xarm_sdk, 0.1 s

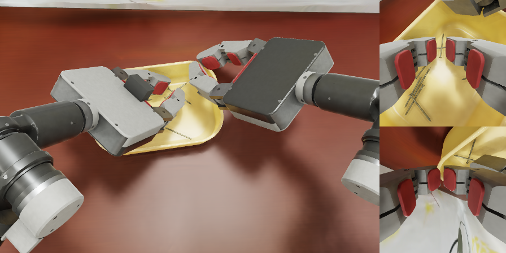R 633 54 58, 47 52 -71, -74 67 0, 9. L 594 111 27, 42 -46 -79, -74 -67 0, 22. Camera 313 112 769, 27 -5 -96, -6 -100 3
right.set_servo_cartesian([632.8, 53.6, 57.8, -179.9, 44.6, -132.2])
right.set_gripper_position(74)
left.set_servo_cartesian([594.0, 110.7, 27.2, -179.7, -38.1, -48.3])
left.set_gripper_position(178)

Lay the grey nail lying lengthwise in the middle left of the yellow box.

right.set_servo_cartesian([632.7, 53.7, 57.8, -179.9, 44.6, -132.2])
right.set_gripper_position(75)
left.set_servo_cartesian([594.3, 110.4, 27.1, -179.7, -38.3, -48.3])
left.set_gripper_position(177)
